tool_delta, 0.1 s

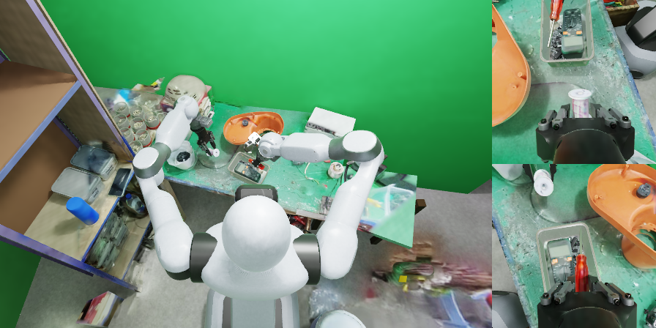R 37 1200 736, -17 94 30, 65 -12 75, 23. L -180 1213 813, 27 95 -15, -49 0 -87, 39. Camera 1310, -1 85 52, 100 1 0

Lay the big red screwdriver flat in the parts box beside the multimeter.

R504507498505499481477 L500500500500500500461
